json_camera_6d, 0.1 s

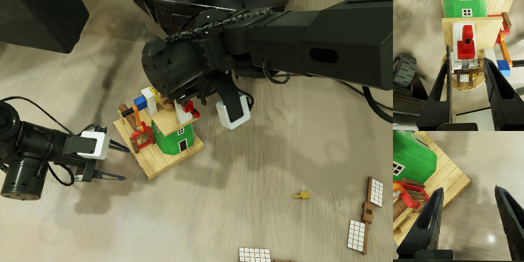R -159 69 595, 73 30 62, -13 94 -31, 54. L -10 -64 538, -18 34 92, -82 47 -34, 31. Camera 642, 0 -58 -82
{"right": {"position": [-0.159, 0.069, 0.595], "rotation": [0.676, -0.143, -0.723, -0.131, 0.942, -0.308], "gripper": 0.054}, "left": {"position": [-0.010, -0.064, 0.538], "rotation": [0.548, 0.814, -0.195, -0.816, 0.468, -0.339], "gripper": 0.031}}

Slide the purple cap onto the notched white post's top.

{"right": {"position": [-0.195, 0.070, 0.623], "rotation": [0.748, 0.149, -0.647, -0.335, 0.926, -0.173], "gripper": 0.054}, "left": {"position": [-0.010, -0.064, 0.538], "rotation": [0.548, 0.814, -0.195, -0.816, 0.468, -0.339], "gripper": 0.032}}
